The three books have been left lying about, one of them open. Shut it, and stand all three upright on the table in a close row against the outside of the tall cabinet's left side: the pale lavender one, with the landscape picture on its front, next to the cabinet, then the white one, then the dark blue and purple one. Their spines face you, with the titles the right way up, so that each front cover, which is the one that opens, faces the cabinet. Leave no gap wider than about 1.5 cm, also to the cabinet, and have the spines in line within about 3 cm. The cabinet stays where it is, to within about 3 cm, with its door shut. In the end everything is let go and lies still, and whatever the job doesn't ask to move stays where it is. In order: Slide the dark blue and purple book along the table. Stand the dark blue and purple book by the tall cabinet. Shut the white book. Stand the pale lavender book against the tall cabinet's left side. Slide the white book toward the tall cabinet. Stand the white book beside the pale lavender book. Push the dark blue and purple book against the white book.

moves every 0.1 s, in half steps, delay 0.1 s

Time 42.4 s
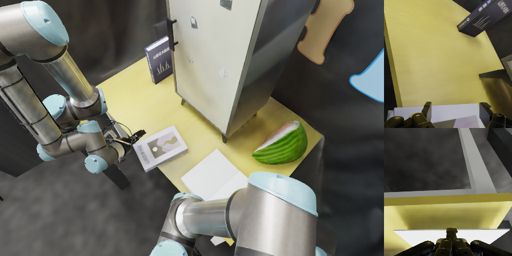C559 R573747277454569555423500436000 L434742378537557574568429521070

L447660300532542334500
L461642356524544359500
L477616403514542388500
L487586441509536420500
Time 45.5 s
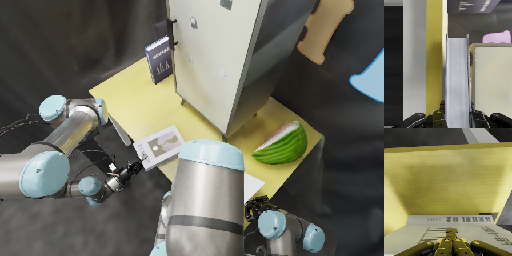C559 R553736301459577549424500435000 L442761362572501569501400501030

R400416614467500473500 L525354546477486542490
R393444622465500470500 L531328575472488554490
R388466628463500468500 L534314601468492562490
R401486615464516475540 L529318626466500569490
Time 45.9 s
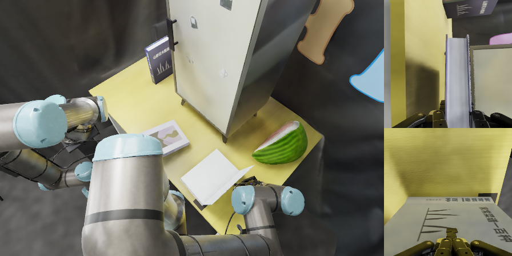C559 R541726314468587537424499435000 L444745366567517572516402509030

R414500600465532482540 L520324644466506572490
R444508570469556494540 L511342654468514571490
R467514545473576504540 L502360659469520569490
R488516523476590512540 L493382658471524565490
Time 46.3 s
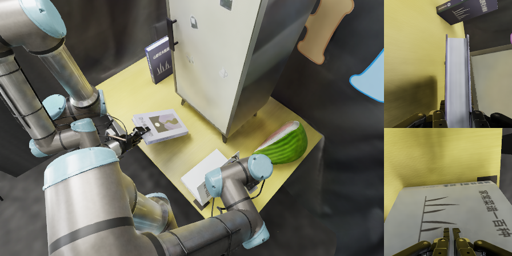C559 R531725326478594526417496445015 L448724382558546567545413521030

R502520509478598518540 L489398654473528561490
R510522500480602519540 L488414652476532559490
R516522494478604521540 L487422651478534555490
R519524492479606522540 L488432652479538553490
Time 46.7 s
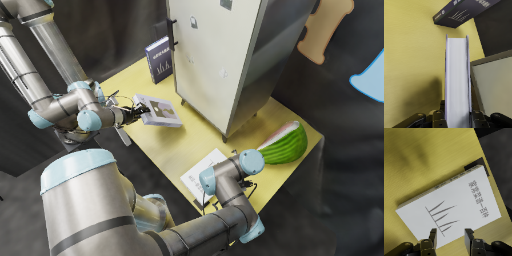C559 R531727328483595525403487482048 L447712400548567556568431525030

R521524491479606522534 L491436655479542553490
R522524489481606521520 L496442664481548552490
R521524488481608521510 L500448673482552554490
R521526488480608519506 L512456690483562555490
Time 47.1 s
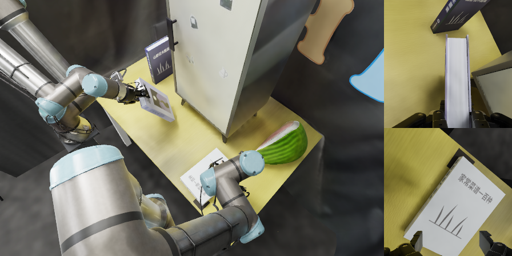C559 R533730327485596523406479526083 L445706416538581545584450519030

R521526488480608519500 L521462708485570557490
R520526489481606521500 L542470727486580558490
R520526489481606521500 L559478744487590557490
R518526490481606521500 L586488753490598554490
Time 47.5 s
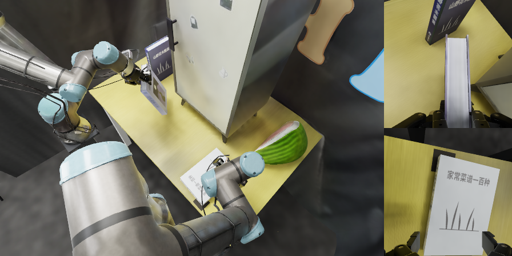C559 R535732326487597522429476566087 L446702435528590533595470501030

R518526490481606521500 L609498758494606552490
R518528490481608521500 L635510749500614544490
R518528490481608518500 L654522734503618539490
R518528490481608518500 L647540685507610528490
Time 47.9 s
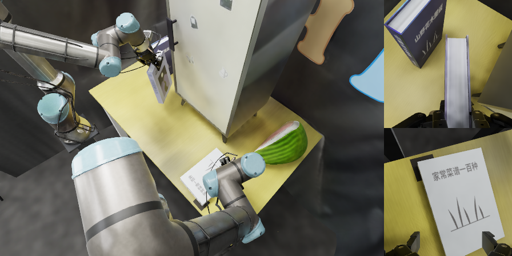C559 R537736325488597519467478592087 L457700460519596522594489466030

R518530490481608518500 L632556632508600519490
R520532489481608518500 L593550581506572511490
R520534489481608518500 L560536544504546505490
R523538487483608517500 L533520522503524503490
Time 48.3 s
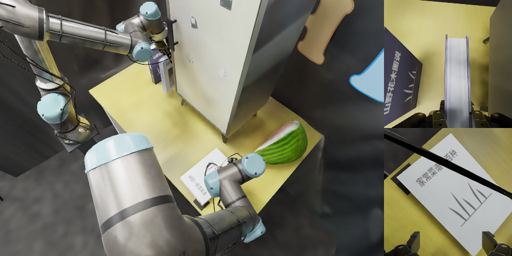C559 R539739324489598517512484598087 L472705478517597517573499431030

R524540485483608517500 L519508510501512502490
R530548480483606517500 L509502505
R532554476481606515500 L507500502
R528544480486580511500
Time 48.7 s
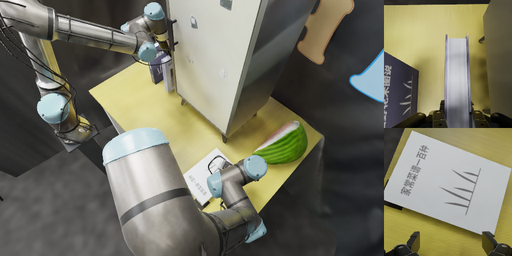C559 R542744322489598515555494584087 L475707480517597516567500426030

R520530486491554508500
R514518491495530504500
R507510496498516501500
R506504498498508501500
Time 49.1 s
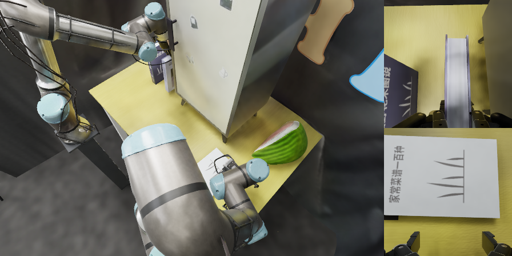C559 R544748320489599513575500566087 L475707480517597516567500425030

R504504499
R502502499
hold
hold
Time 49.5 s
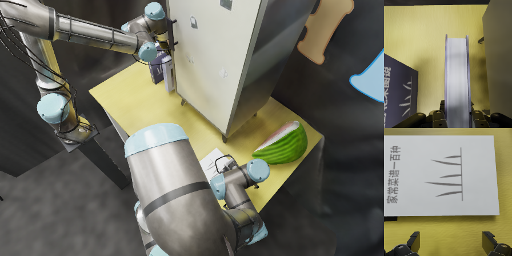C559 R545749320489599513577500564087 L475707480517597516567500426030

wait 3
R498528501 L504518492
R498556501 L507536484
R497582500 L509544482
R493600498 L510548484
R491600502 L507536489
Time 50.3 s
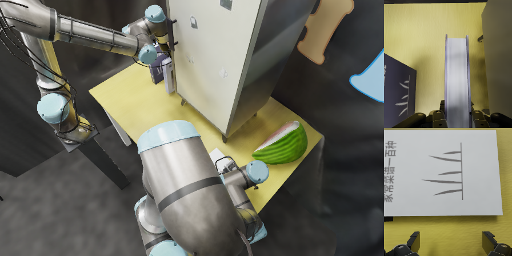C559 R545754320489599513577500564087 L476710478517597516567500426030

R490594503 L506524495
R480566517500498500500 L503514497502500499514
R472540529 L503508500502500499514
R462518545500492500500 L503504500502500499514
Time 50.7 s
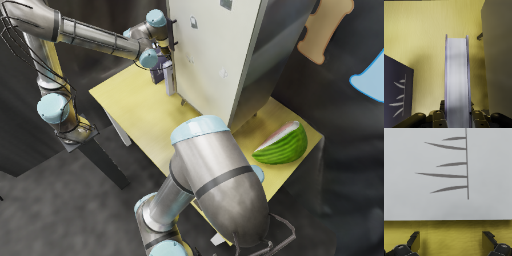C559 R544765320489599513576500564087 L476713477518597516567500426030

R454504561500488500500 L501502502500500500514
R441500585500480500500 L501496502500498500514
R426498605500474500500 L500492500
R411498618501470502500 L500452500
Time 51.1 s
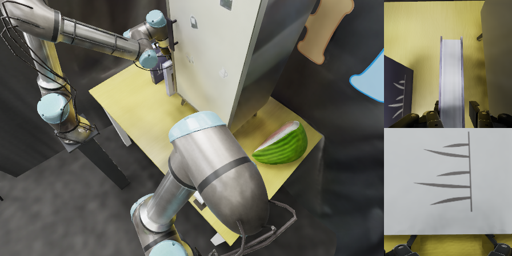C559 R539766327488599512573500568088 L477713477518597517567500426043

R400498627501468502500 L500414500
R390500627501466502500 L455392477489480493527
R383500628500466500500 L412386456480458488527
R377500625500464500500 L365412415477452488527
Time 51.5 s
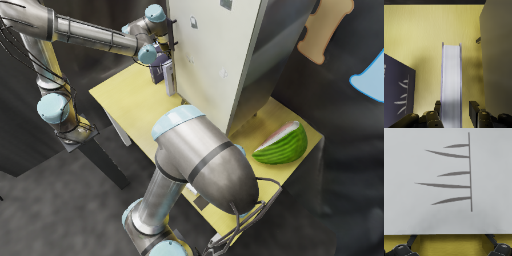C559 R528766342487599511564500577088 L476706477518597516569499428043

R373500620500464500500 L328440383478452489527
R367500615500464500500 L317472347486464493516
R363500610500464500500 L315494323493476498500
R358500604500464500500 L330516303503488500500
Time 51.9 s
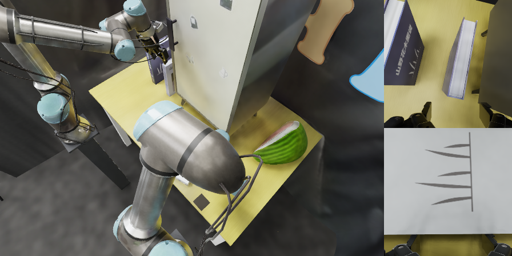C559 R514766357485599509551500586088 L457697464520597512581490442070

R356500598500464500500 L343530290510498502500
R352500594500464500500 L364544278515504503500
R348500589500464500500 L381554271520508502500
R344500582500464500500 L402564267526510500500
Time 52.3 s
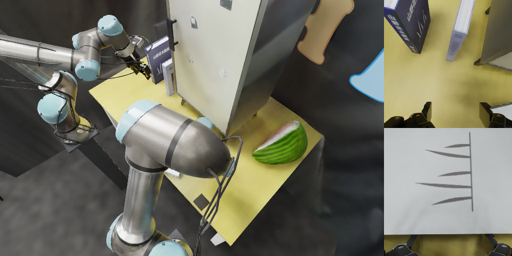C559 R497766369484599506537500593088 L439699438519597515583492444070

R342500576500464500500 L418572265530512496500
R340500570500464500500 L440580264534510490500
R336500565500464503500 L456586264537508485500
R373500547500474503500 L477594265539502475500
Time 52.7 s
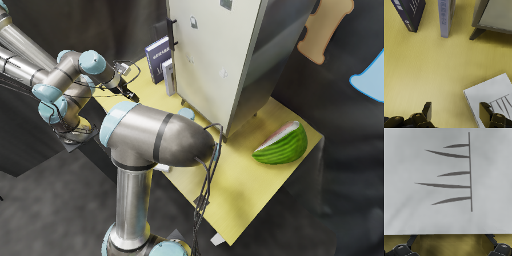C559 R479765379484599504523500597088 L428707408520595525580499441070

R412500531500482503500 L489600263543496467500
R462474513500490500500 L504610263546484455500
R500448503 L516620264547474443500
R527414488 L526628279547462428500
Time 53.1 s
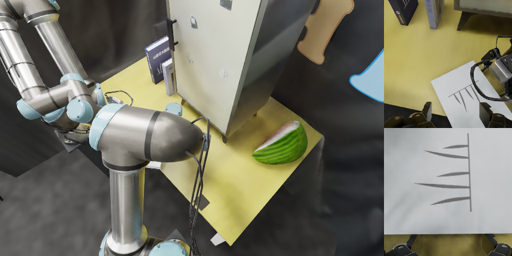C559 R467765383483598502514500599088 L427719381529587541582501442070

R542384478 L535632295542452416500
R583384440 L538630326537444407500
R616390405 L540628353534440402500
R646404375 L538620383528438402500
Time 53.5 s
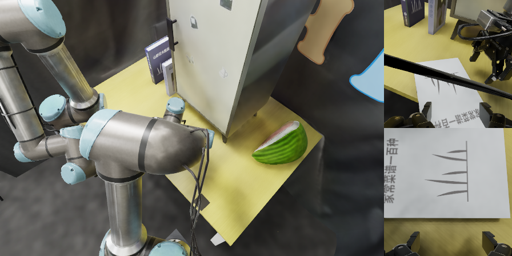C559 R472753380483599502513500599088 L432733355543565563589482458070

R663412355 L537612407525436402500
R673416345 L535600430522434401500
R674416341 L532590445521432400500
R676414339 L528580461518432399500
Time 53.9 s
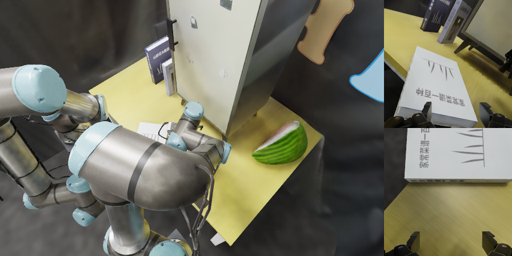C559 R491742364483599502513500599088 L436747342544539581584450478070

R675412338 L524572472518432399500
R675410338 L520564483518432399500
R673410336 L516556492517430401500
R673412336 L511548501515430399500
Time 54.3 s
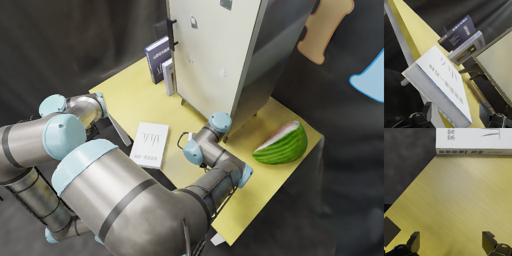C559 R513731345483599502513500599088 L439756338530516594559420495070

R673416336 L509540508515430399500
R658428349 L504530520515434408500
R644436363 L500520531515438415500
R603456402 L499512530512456439500
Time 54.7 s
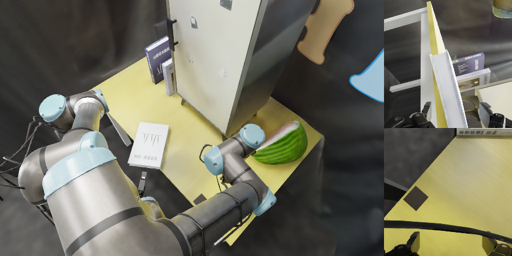C559 R534721326483599502513500599088 L440761339505504600522403502070

R566472435 L498506523508470460500
R536484465 L499502514505484478500
R517492483 L499500506502492490500
R509494492 L500498503502496496500
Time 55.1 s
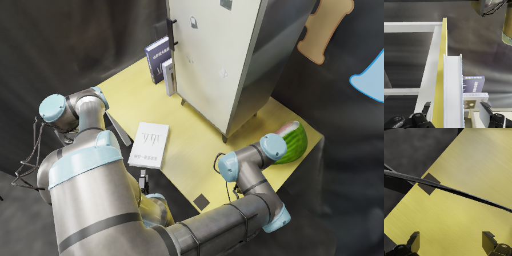C559 R544717317483598502513500599088 L440762342491500600501400501070

R503496497
hold
hold
R497502503
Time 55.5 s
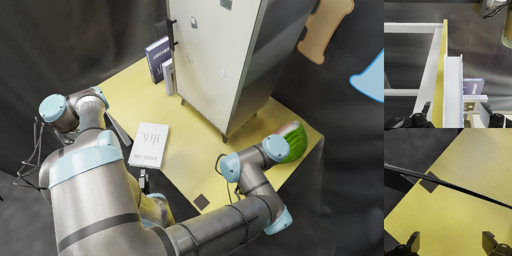C559 R545716316483599502513500599088 L440762342489500599500400500070

R497502503
R497502503
R497502503
hold
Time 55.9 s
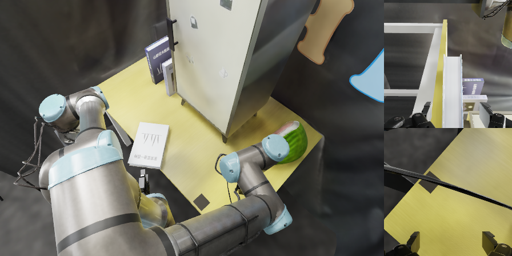C559 R545716316483599502513500599088 L440762342489500599500400500070

hold
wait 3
L503500532500504500500
L504500561500506500500
L506500586500508500500
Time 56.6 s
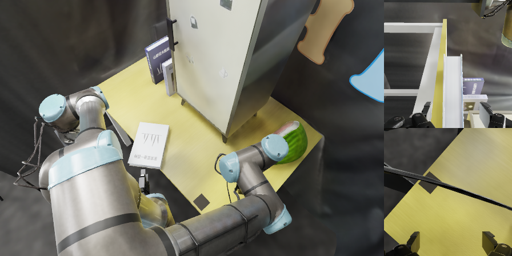C559 R545716316483599502513500599088 L440762343490500600500400500070

L505498600500508500500
L501498590500506500460
L500498575500504500460
L499498550499502498460
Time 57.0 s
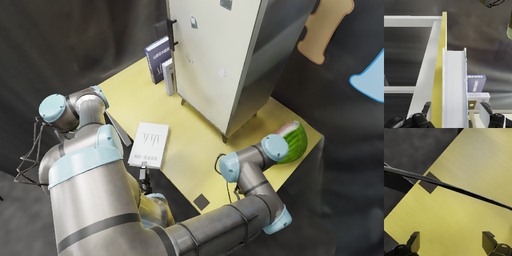C559 R545716316483599502513500599088 L440762354493499600500400499070

L500498531
L501500517499500498460
L501500507500500500460
L501496504500498500467
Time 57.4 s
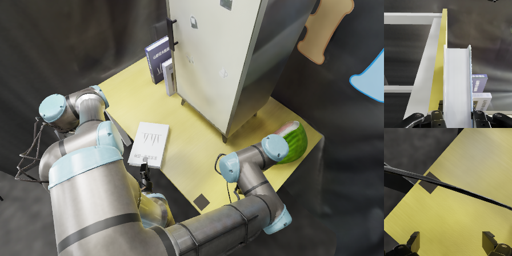C559 R545717316483599502513500599088 L440762359494500600500400500034

L501494502500498500467
L502466506496506501467
L505440509493512504490
L517398540479532512490
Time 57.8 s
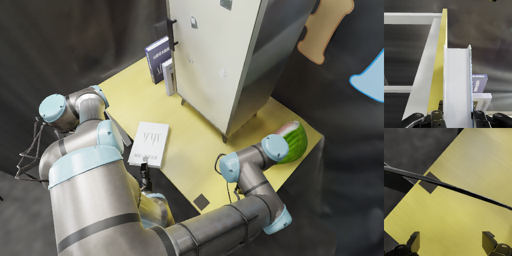C559 R545717316483599502513500599088 L441761359494500600500400500034

L528366568468548521490
L536346603457560533490
L539336626449566542490
L536338641447566552490
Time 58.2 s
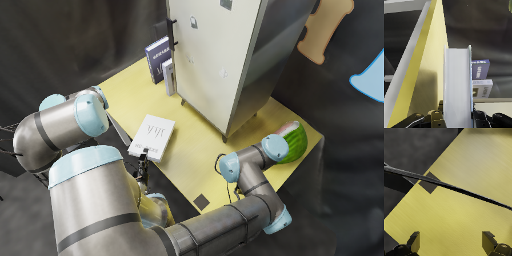C559 R545716316483599502513500599088 L444747366511513599509401512034

L530342649445566559490
L518354648446564563490
L510364644447562564490
L501378636451558566490
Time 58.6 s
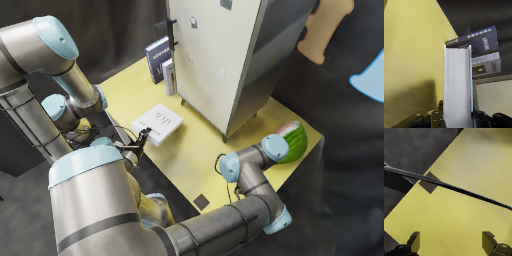C559 R545716316483599502513500599088 L448727383529541587538412528034

L495388629454556564490
L487398622458556566490
L481404619460556564490
L473412618461558566490
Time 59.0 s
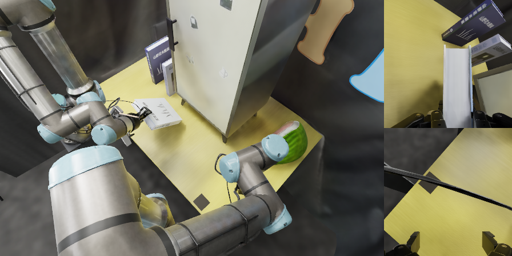C559 R545716316483599502513500599088 L447714398532565569567433532034

L467416618462560567490
L460422621464564569490
L454426623465568570490
L448434631466576569490
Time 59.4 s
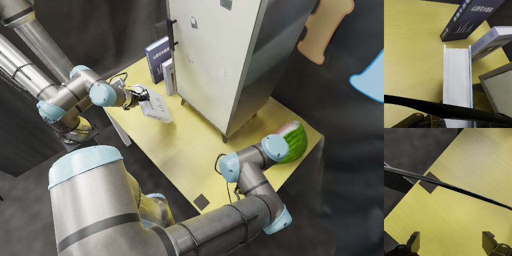C559 R545716316483599502513500599088 L444705411525581553588458524034

L441442636468582568490
L435458644470590564490
L430472651473596561490
L428492658476604553490
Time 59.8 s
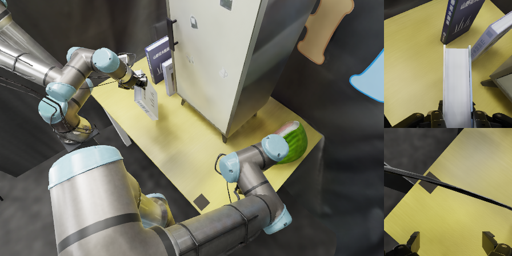C559 R545716316483599502513500599088 L438699425514592537599484501034

L429508662478612546490
L439526665481618534490
L450540666482624522490
L479542654485614513490
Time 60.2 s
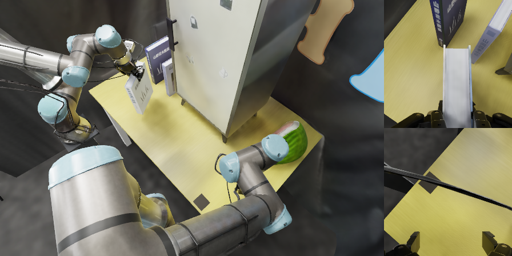C559 R545716316483599502513500599088 L431699440508596525594501467034

L505542641485602504490
L512534612490578500490
L515524581493554498490
L509512549497532497490
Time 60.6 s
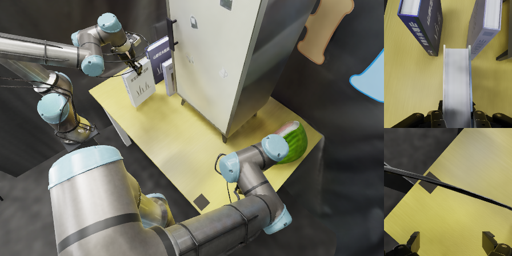C559 R545716316483599502513500599088 L430704455511598515574502433034

L506506526499516498490
L506500513499508498490
L505498506
L503498503
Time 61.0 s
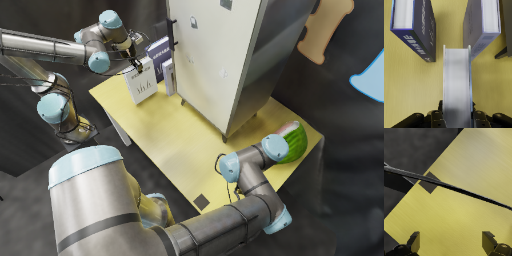C559 R545716316483599502513500599088 L431705460513598513567500426034

hold
hold
hold
hold
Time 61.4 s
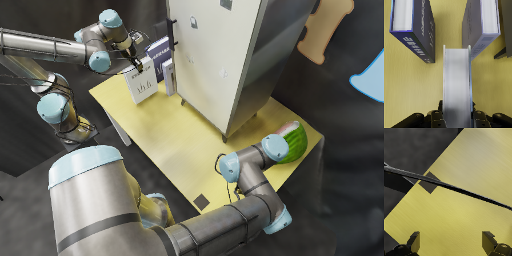C559 R545716316483599502513500599088 L431705460514598512567500425034

hold
L529502523
L558504548
L583508572
L599512589
L607514598
L610516601
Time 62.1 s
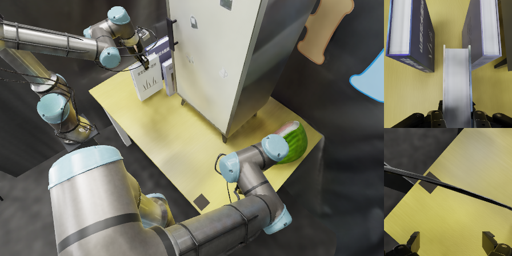C559 R545716316483599502513500599088 L440706467514598512567500426034

L610518601
L608520600
L602522595
L598522590
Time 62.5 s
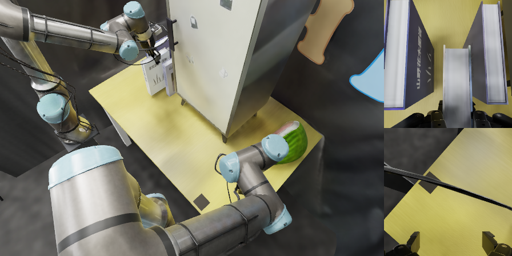C559 R545716316483599502513500599088 L453707480514598512567500426034

L586524579
L576526570
L557528554
L543528540
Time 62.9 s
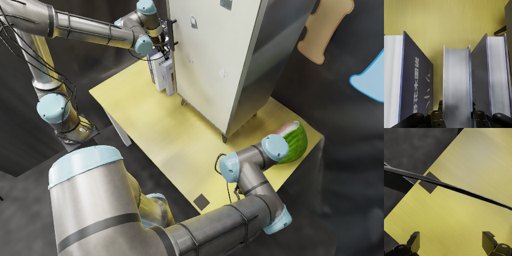C559 R545716316483599502513500599088 L464710490514598513567500426034

L527522527
L516516516
L508508509502500499514
L504504505502500499513
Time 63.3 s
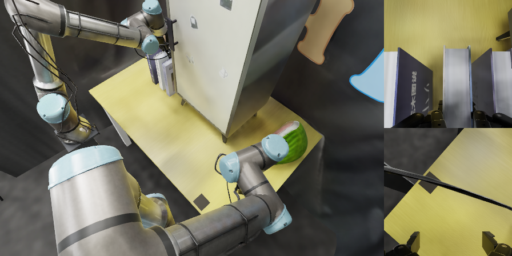C559 R545716316483599502513500599088 L468713493514598513567500426034

L501502502500500500513
L500500500500500500513
L497500500500500500513
L497496500
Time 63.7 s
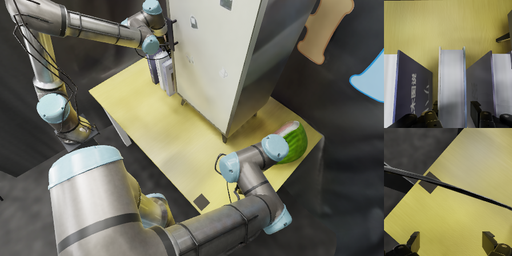C559 R545716316483599502513500599088 L468713494515598513567500426047

L497462500
L499430498
L496392501494496499540
L494368505490490498540
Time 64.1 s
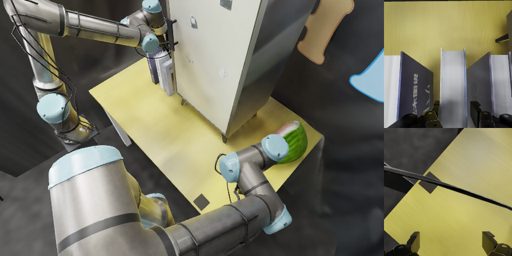C559 R545716316483599502513500599088 L468709494514598513567500426047

L458372534474472493540
L424384565460456489540
L388418597447442486531
L363448620439432486514
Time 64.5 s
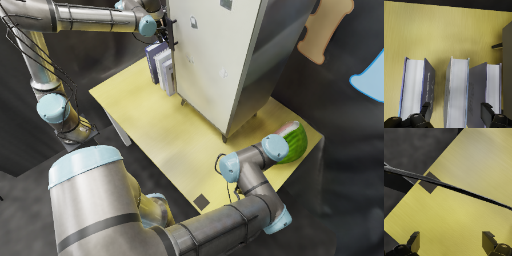C559 R545716316483599502513500599088 L464695498516599505574492433080

L358492627435428487500
L358528627431424489500
L377570612430424493500
L394604595428424494500
